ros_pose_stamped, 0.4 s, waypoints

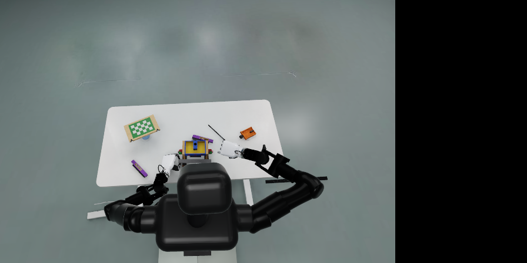R 358 -165 167, -11 20 -97, 45 88 13, 48, tips -45 116 186, -45 182 203, -49 123 148, -68 130 138, -88 137 128. L 370 104 45, 29 -69 -66, 95 15 26, 20, tips 36 113 189, 39 171 200, 43 125 148, 65 130 140, 85 134 133. Camera -90 -7 1309, 47 0 -88, -1 -100 0
right_pose: {position: {x: 0.3580, y: -0.1650, z: 0.1668}, orientation: {x: -0.224, y: -0.968, z: -0.085, w: 0.075}}
right_gripper: {position: 0.0481}
right_thumb: {thumb_x: -0.0448, thumb_y: 0.1158, thumb_z: 0.1863}
right_index: {index_x: -0.0448, index_y: 0.1817, index_z: 0.2029}
right_middle: {middle_x: -0.0492, middle_y: 0.1234, middle_z: 0.1485}
right_ring: {ring_x: -0.0683, ring_y: 0.1300, ring_z: 0.1377}
right_little: {little_x: -0.0875, little_y: 0.1368, little_z: 0.1278}
left_pose: {position: {x: 0.3702, y: 0.1041, z: 0.0450}, orientation: {x: 0.631, y: 0.659, z: -0.163, w: 0.376}}
left_gripper: {position: 0.0202}
left_thumb: {thumb_x: 0.0362, thumb_y: 0.1131, thumb_z: 0.1890}
left_index: {index_x: 0.0391, index_y: 0.1714, index_z: 0.2000}
left_middle: {middle_x: 0.0433, middle_y: 0.1250, middle_z: 0.1477}
left_ring: {ring_x: 0.0646, ring_y: 0.1302, ring_z: 0.1405}
left_little: {little_x: 0.0854, little_y: 0.1342, little_z: 0.1330}

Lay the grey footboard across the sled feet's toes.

right_pose: {position: {x: 0.3704, y: -0.2138, z: 0.1692}, orientation: {x: -0.318, y: -0.943, z: -0.066, w: 0.073}}
right_gripper: {position: 0.0550}
right_thumb: {thumb_x: -0.0448, thumb_y: 0.1167, thumb_z: 0.1860}
right_index: {index_x: -0.0449, index_y: 0.1815, index_z: 0.2029}
left_pose: {position: {x: 0.3662, y: 0.0998, z: 0.0407}, orientation: {x: 0.628, y: 0.661, z: -0.168, w: 0.375}}
left_gripper: {position: 0.0000}
left_thumb: {thumb_x: 0.0361, thumb_y: 0.1130, thumb_z: 0.1890}
